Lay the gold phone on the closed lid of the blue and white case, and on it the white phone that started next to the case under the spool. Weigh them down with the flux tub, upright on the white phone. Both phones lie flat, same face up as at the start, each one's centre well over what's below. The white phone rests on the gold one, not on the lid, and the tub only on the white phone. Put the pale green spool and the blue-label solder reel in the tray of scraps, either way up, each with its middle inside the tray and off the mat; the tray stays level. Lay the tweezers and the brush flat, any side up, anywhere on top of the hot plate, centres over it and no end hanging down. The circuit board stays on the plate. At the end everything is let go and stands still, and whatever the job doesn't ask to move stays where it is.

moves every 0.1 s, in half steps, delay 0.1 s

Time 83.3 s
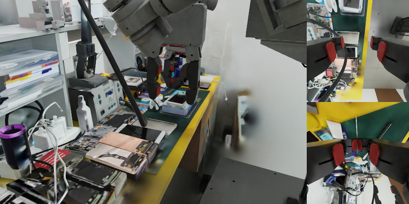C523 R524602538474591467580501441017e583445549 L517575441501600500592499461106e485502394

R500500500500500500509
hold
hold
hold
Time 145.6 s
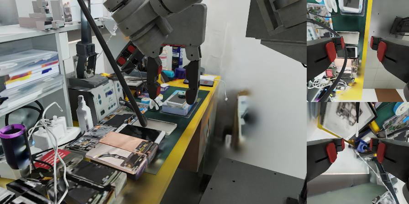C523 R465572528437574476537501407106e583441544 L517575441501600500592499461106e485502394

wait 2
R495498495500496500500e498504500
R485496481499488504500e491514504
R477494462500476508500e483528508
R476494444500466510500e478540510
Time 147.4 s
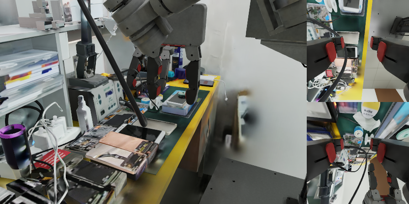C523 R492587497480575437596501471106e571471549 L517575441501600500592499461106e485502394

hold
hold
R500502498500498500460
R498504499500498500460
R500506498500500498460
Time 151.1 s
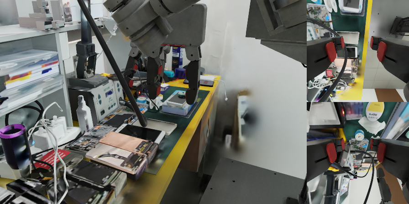C523 R486589500478584450592500460106e571465543 L517575441501600500592499461106e485502394

hold
hold
R500502502502496500460
R501506504502492500460
R503510503502492500489
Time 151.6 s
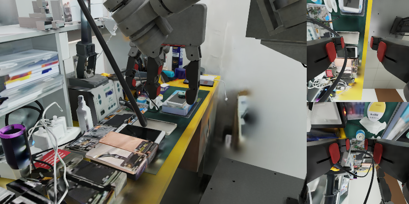C523 R486589501479584450592501462062e571467543 L517575441501600500592499461106e485502394

R504512501502492500494
R500512500502492500515
R500514500502492500500
R502522501
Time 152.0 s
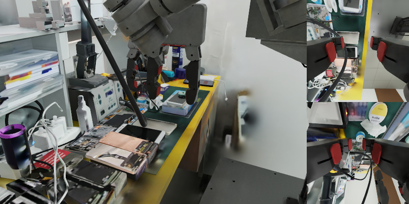C523 R486592501482585450595502468051e570473544 L517575441501600500592499461106e485502394

R504528499
R500516500
R500516500
R500522500500500500505
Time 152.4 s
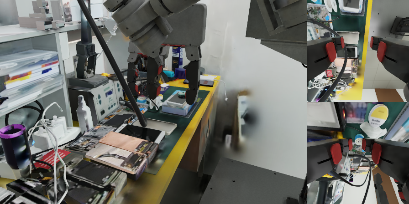C523 R486596501483585450595501469052e569477544 L517575441501600500592499461106e485502394

R500520500
R502518501
R500510502500500500478
R500504500500500500481
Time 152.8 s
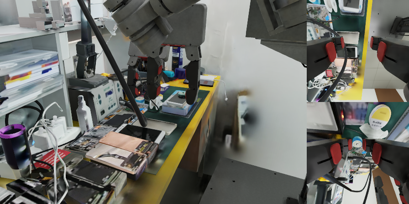C523 R487600500483585450595501469043e569480545 L517575441501600500592499461106e485502394

R500504498500500500475
R500506498500500500477e500510510
R500504500e500508510
R501504504
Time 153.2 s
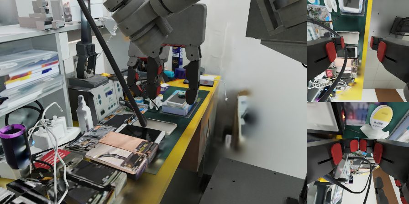C523 R486600500483585450595501469002e569480545 L517575441501600500592499461106e485502394

hold
hold
R500488500
R500476500
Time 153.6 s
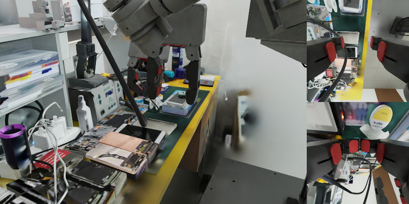C523 R487600501483585450595501469002e569480546 L517575441501600500592499461106e485502394

R496448499
R493424498
R495452497
R498488500
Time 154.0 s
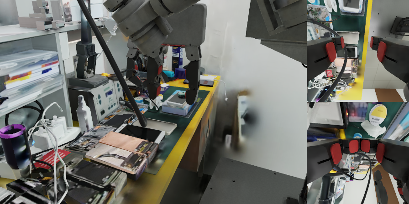C523 R485590501482585451595502469002e570474545 L517575441501600500592499461106e485502394

hold
hold
hold
R498502492496504501540
R496504484490508502540
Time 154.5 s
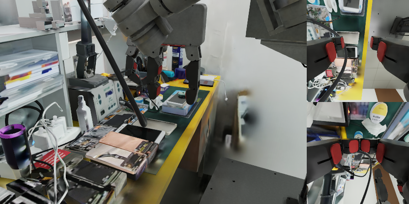C523 R485589501482585450595502468004e570473545 L517575441501600500592499461106e485502394

R498508492490508502540
R498508499490510502511
R499510502491510504518
R499512502493508504500
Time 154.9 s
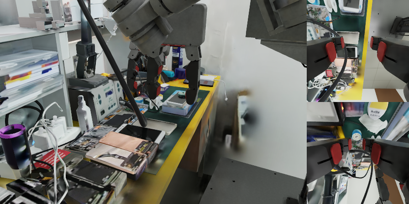C523 R486591498478581445593500463054e571470548 L517575441501600500592499461106e485502394

R500520502496504501500
R500526500
R500520500
R500520500
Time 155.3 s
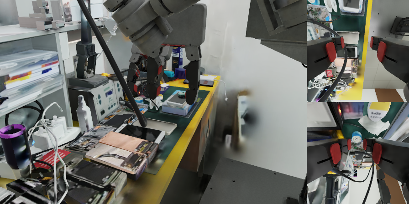C523 R486595499476579444592500460053e571471550 L517575441501600500592499461106e485502394

R500526500
R500518500
R500514498
R500518500
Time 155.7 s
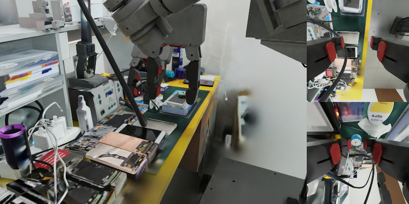C523 R486599498476579444592500460054e571475550 L517575441501600500592499461106e485502394

R498512500500500500477
R500506500500500500478
R500504500500500500473
R501502498500500500475
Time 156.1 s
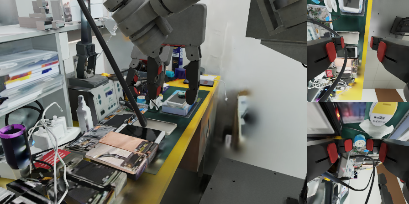C523 R485601499475579444592500460024e570477550 L517575441501600500592499461106e485502394

R500504498500500500488
R500504500500500500491
R500502500500500500494
R498500500500500500494
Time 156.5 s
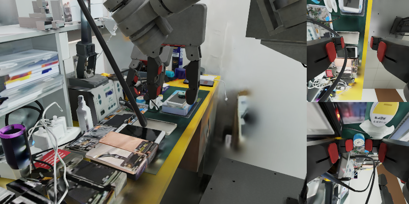C523 R485601499475579444592500460017e570477550 L517575441501600500592499461106e485502394

R500488500500500500494
R500476500
R496446501
R496424499
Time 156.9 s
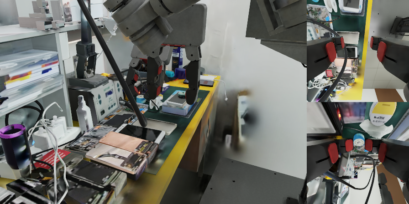C523 R485598499475579444592500460017e571474550 L517575441501600500592499461106e485502394

R498452499
R498486499
hold
Re502500510
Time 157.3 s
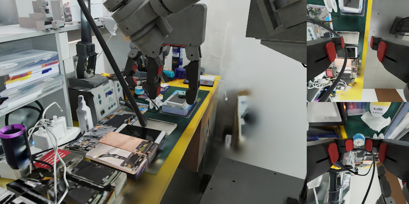C523 R484589499474579444591501459017e572468549 L517575441501600500592499461106e485502394

Re503500512
hold
hold
hold
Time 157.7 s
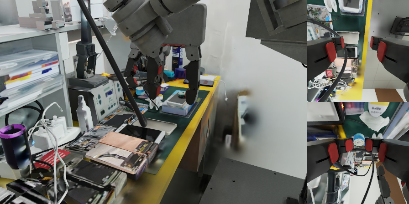C523 R485590498475579444592501460017e572468550 L517575441501600500592499461106e485502394

hold
hold
hold
hold
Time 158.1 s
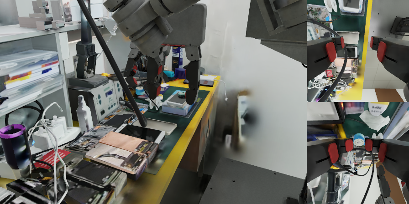C523 R485590498475579444592501460017e572468550 L517575441501600500592499461106e485502394

R492502492500508500494
R486506483500518500494
R483506481500520500494
R483502488500514502494
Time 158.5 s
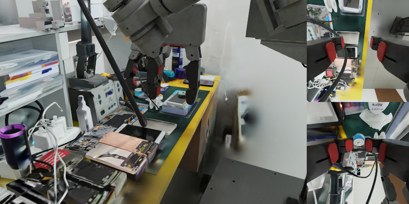C523 R483591497471579446588500453017e572465549 L517575441501600500592499461106e485502394

R486504485500514500494
R483506481500518500494
R483506481500518502494
R488512486500510500494
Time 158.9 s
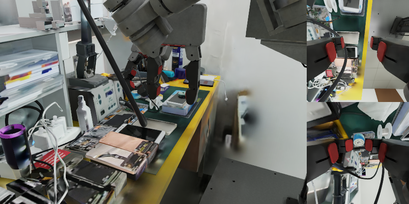C523 R480592493464579450582500442017e573461547 L517575441501600500592499461106e485502394

R489516490
R493518489
R498522490e496518509
R499512494500500500540e499512513
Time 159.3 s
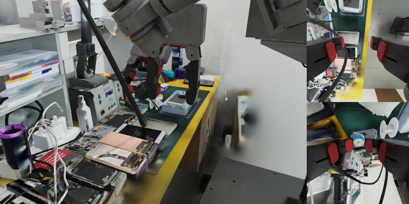C523 R478595490463579451580500440017e572463545 L517575441501600500592499461106e485502394

R498500499500500502540
R500494500500498502534
R500494500500500500508
R502488501
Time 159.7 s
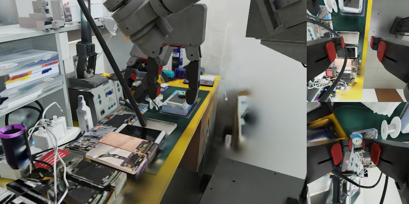C523 R477596490462579451580501440055e572463547 L517575441501600500592499461106e485502394

R502482508
R506472515500500500505
R511464518
R512460526500500500540
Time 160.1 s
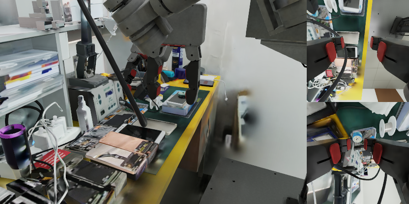C523 R478591491462579451580501440057e574460547 L517575441501600500592499461106e485502394

R516458531500498500540
R512470524500498500517
R506480515500500500507
R504490507
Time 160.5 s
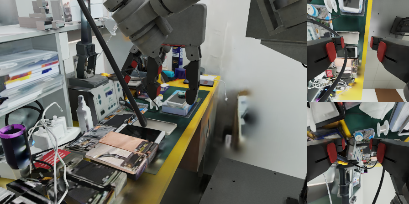C523 R481584497462579451580501440105e577454550 L517575441501600500592499461106e485502394

hold
hold
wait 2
R501500498500498502500e500500500
R509500487500488502500e498506499
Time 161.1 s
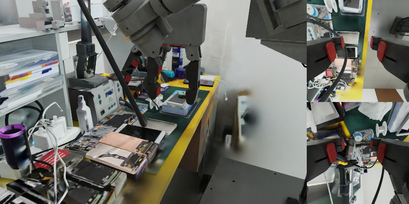C523 R482584497463579451580500440106e577453550 L517575441501600500592499461106e485502394

R519498477501476504500e493514496
R534500469503464503500e490520492
R547502466503456503500e486526491
R566504466503450503500e486528491
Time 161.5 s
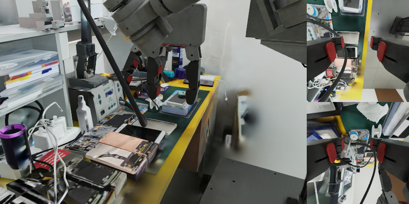C523 R486583493471578445590504457106e576456549 L517575441501600500592499461106e485502394

R579502471503446503500e487530489
R592502480504444501500e487532489
R600504490504444499500e487534489
R603500500503446497500e487534487
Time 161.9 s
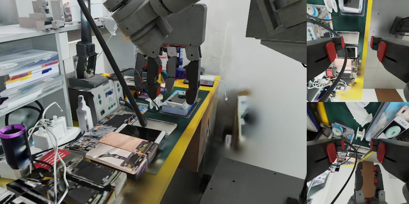C523 R504583488493580440600506497106e573463547 L517575441501600500592499461106e485502394

R600498507503450495500e488532486
R592496513503456495500e491530488
R578496516503464495500e494524491
R559496515501474496500e494520493
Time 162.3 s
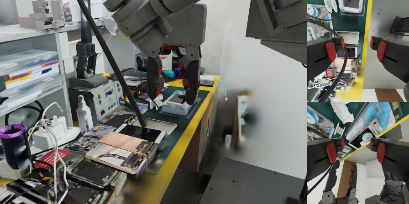C523 R524583490516581444595503531106e570469545 L517575441501600500592499461106e485502394

R535498510501484496500e497514497
R513498503500494498500e498508500
R506502501
hold
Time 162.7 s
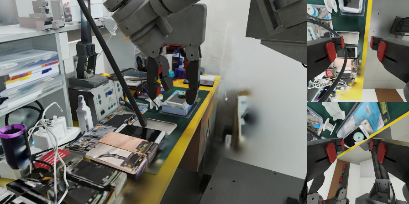C523 R531583492524581447591500541106e570472544 L517575441501600500592499461106e485502394

hold
hold
R501510496500500500460
R502520493500500500460
R501524494
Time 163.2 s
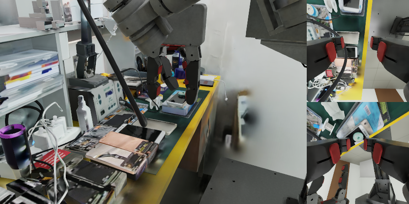C523 R531584491524581447591500541064e570472544 L517575441501600500592499461106e485502394

R502526491
R502518493
R501510498
R500506500500500500478
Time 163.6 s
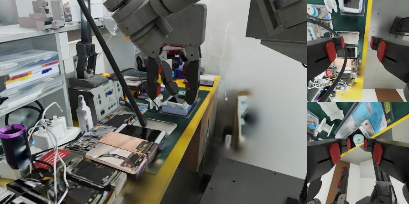C523 R531588490523581446591501541065e569474543 L517575441501600500592499461106e485502394

R500506500500500500473
R500508500500500500478
R502508500500500500480
R502510500500500502478
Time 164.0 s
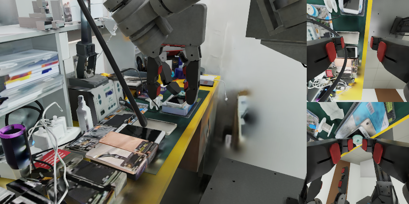C523 R531589489523581446592501540026e569475543 L517575441501600500592499461106e485502394

R500510500502500501493
R500510500
R500510500e498512509
R500508500e498510511
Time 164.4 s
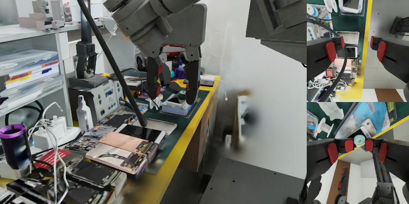C523 R531590488523581446592501540007e569474543 L517575441501600500592499461106e485502394

R500506502
R500492502
R502480501
R503462503
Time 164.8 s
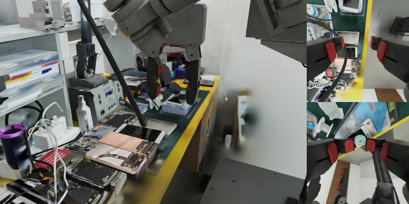C523 R531590488523581447592500540004e569473544 L517575441501600500592499461106e485502394

R498448500
R500468500
R500492500
hold
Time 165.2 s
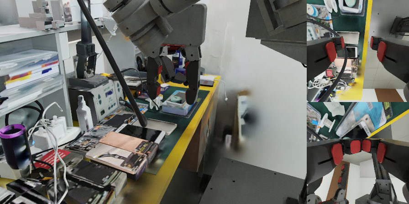C523 R531583488523582447591501541002e570468543 L517575441501600500592499461106e485502394

hold
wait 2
R494500491496504499540
R488498482493510498540
R489498482495510497540
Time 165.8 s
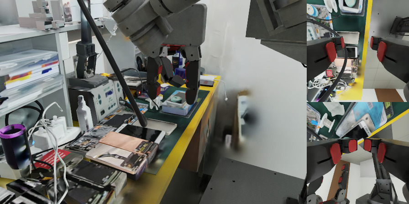C523 R531584488523581446592500539024e570469544 L517575441501600500592499461106e485502394

R488498482496510499540
R488498484496510499540
R488498486496508499532
R490498486496506499522
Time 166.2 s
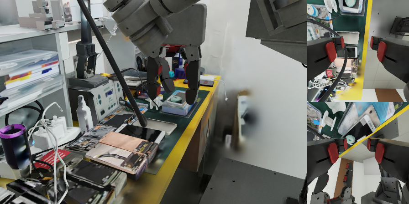C523 R529583484520578441595500533092e570469545 L517575441501600500592499461106e485502394

R491498488498506499507
R493500489498506499500
R493500489496506499500
R494500491498506499500
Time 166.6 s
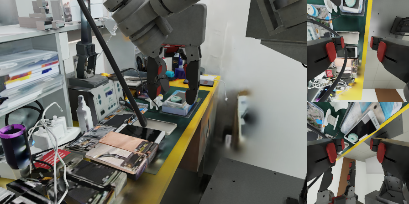C523 R527583482518577439596501528106e570469545 L517575441501600500592499461106e485502394

R494500491498506500500
R494498493
R495498495498502500500
R497500495498504499500e501504512
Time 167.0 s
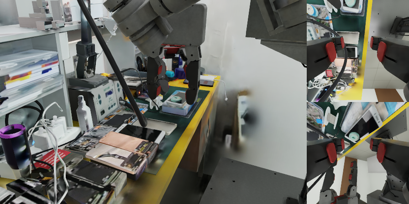C523 R526583480516576437597501525106e571469546 L517575441501600500592499461106e485502394

R495498495
R495498495
R497500497498502500500
R497500497498504500500
